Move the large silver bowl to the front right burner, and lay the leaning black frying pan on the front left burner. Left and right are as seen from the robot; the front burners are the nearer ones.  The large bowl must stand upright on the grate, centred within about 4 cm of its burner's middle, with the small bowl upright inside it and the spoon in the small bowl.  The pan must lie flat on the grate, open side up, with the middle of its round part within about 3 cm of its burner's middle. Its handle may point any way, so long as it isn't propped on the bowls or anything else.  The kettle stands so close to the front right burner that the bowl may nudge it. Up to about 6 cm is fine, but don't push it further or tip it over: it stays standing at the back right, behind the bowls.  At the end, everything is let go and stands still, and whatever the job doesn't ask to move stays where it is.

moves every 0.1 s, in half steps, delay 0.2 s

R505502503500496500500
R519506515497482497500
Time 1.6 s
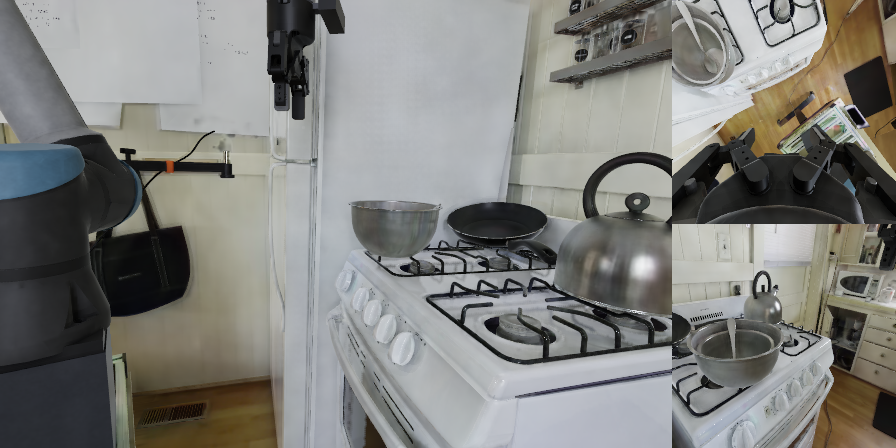C509 R480480396501600500484500401085

R537514532495464495500
R553524552492444492500
R567534572490430491500
R572542592486418490500
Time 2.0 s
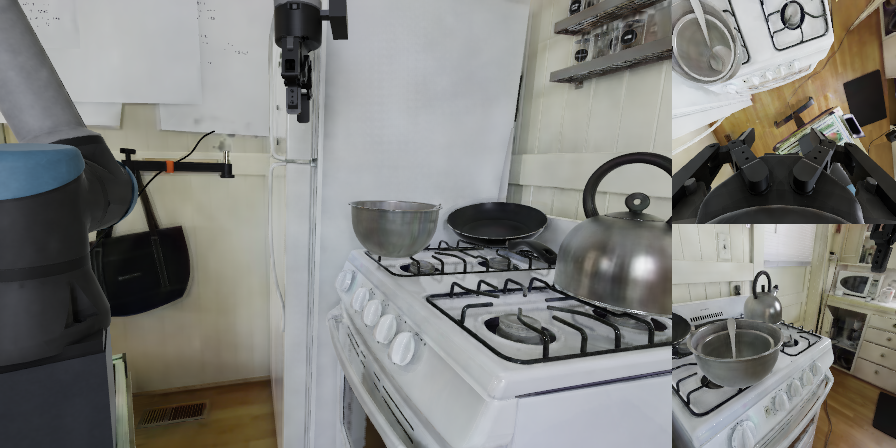C509 R485481400503600498498498400085

R572550610484410488500
R561558626483406487500
R550566638481406487500
R537572643481410487500
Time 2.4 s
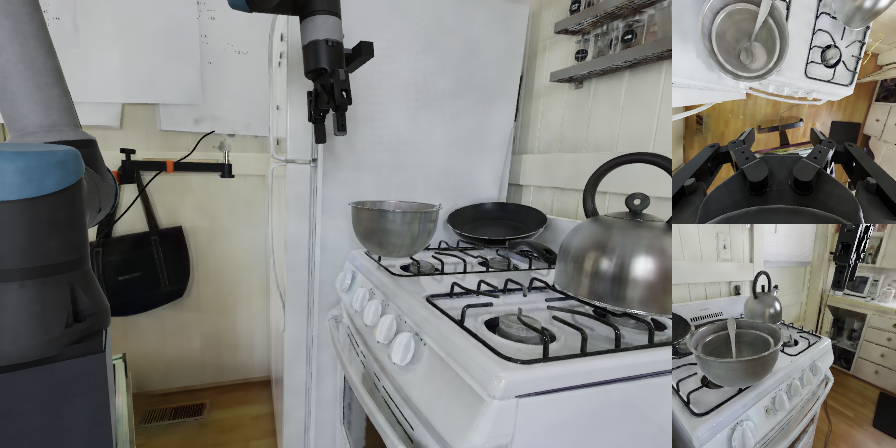C509 R498489417512599494547489413085

R523572642481416487500
R509568630482424489500
R499560613483436492500
R493548585487450493500
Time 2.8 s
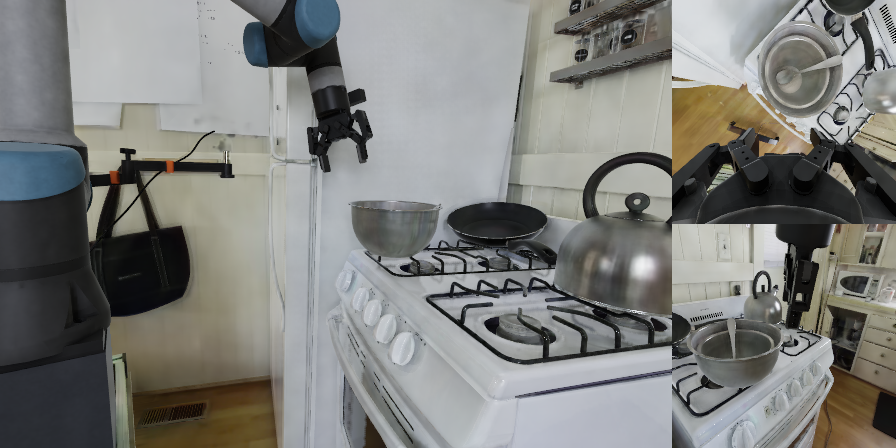C509 R505503446526596493587473459085

R493532554491470496500
R496514524497486497500
R499506506
hold
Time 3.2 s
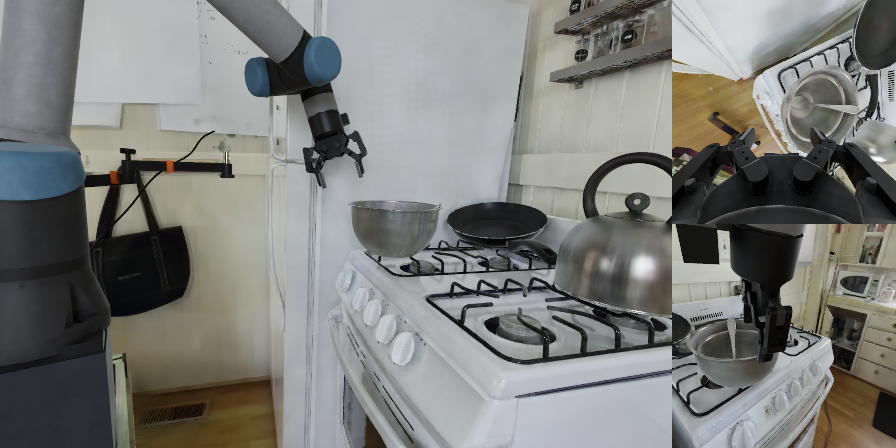C509 R504509457531595494593468481085

R499504498
R497504497
R497504497
hold
hold
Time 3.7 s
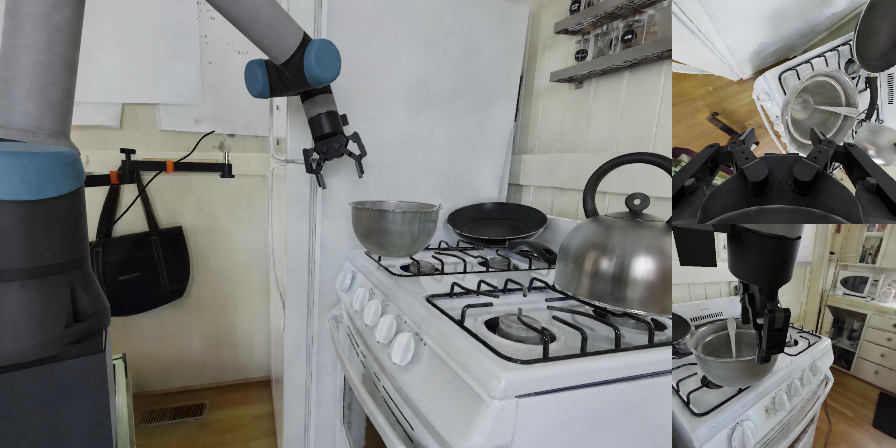C509 R504509457531595494593468481085

hold
R504510499500500502482
R510518500500500502482
R514526501498500501467
R514526501498500501482
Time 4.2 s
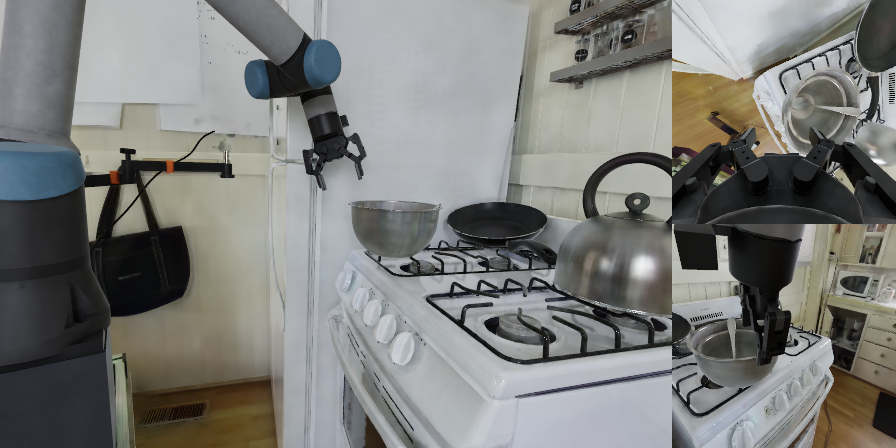C509 R504510457531595494593469482076

R515526499500500502474
R515526499500500500488
R515526499500500500486
R513528499500500500495
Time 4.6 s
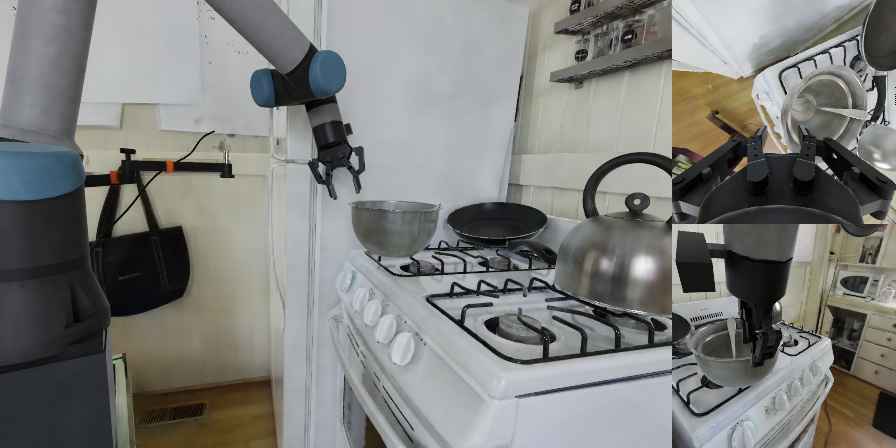C509 R506515457530595493593469482044

R511528499
R509530498
R509528498
R507526498
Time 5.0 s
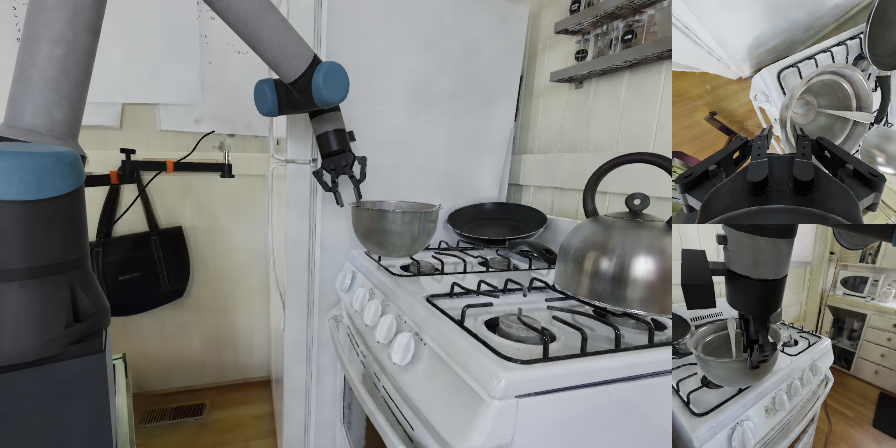C509 R508520457530595493593469482034

R504518499
R502514499
R502508500500500500466
R502506500500500500466
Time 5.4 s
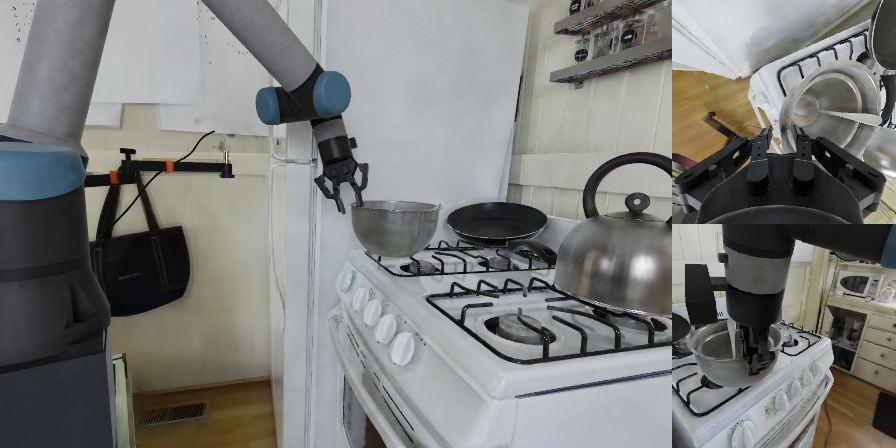C509 R509523457530595493593469482034

R502502500500500502469
R500502500500500502485
R500502500500500500492
R500502500500502500492
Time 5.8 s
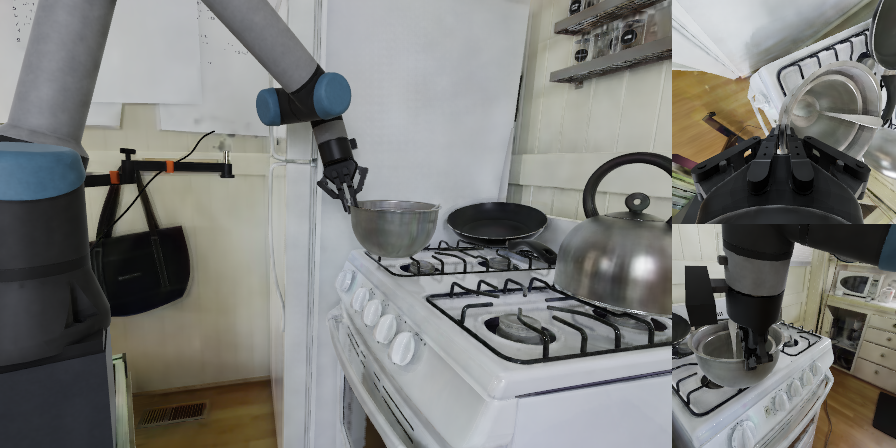C509 R509523457530595493593469482008

R500502500500500500492
hold
hold
hold
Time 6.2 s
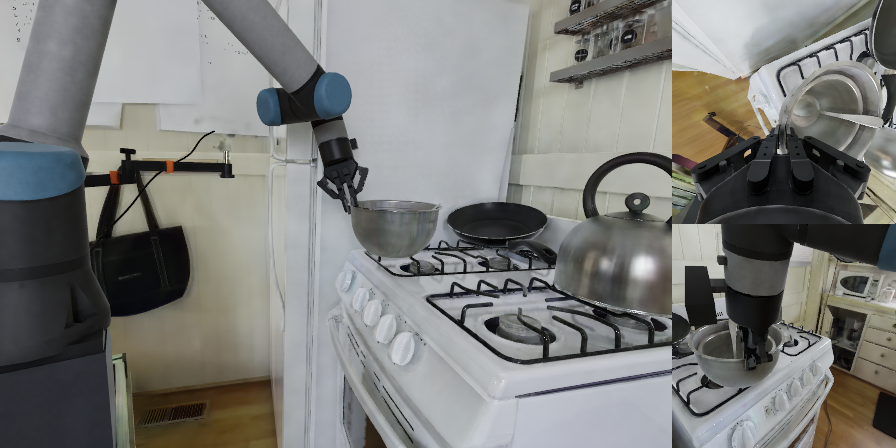C509 R510524457530595494593469482008

hold
R500484500
R500468498
R504452491
R510446486
